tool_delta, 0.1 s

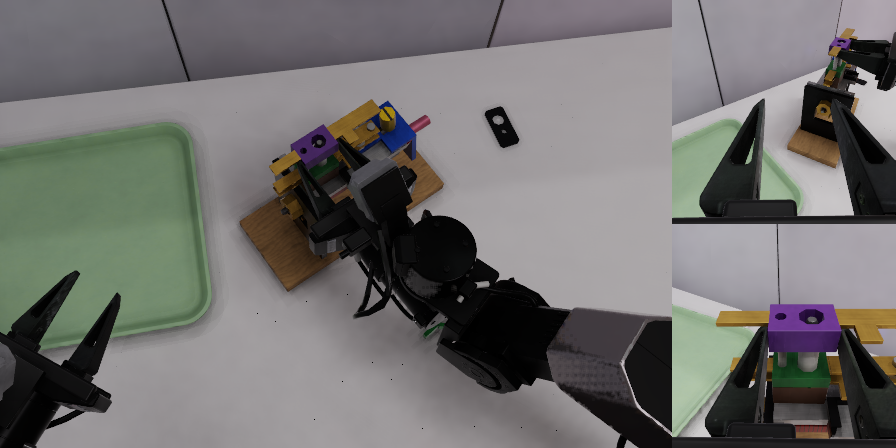R -14 715 344, -57 -1 82, 82 0 57, 40. L -209 656 185, 46 0 89, 89 0 -46, 40. Camera 912, 0 93 36, 100 0 0

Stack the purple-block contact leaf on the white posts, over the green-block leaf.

R496499499500499501460 L500500500500500500501
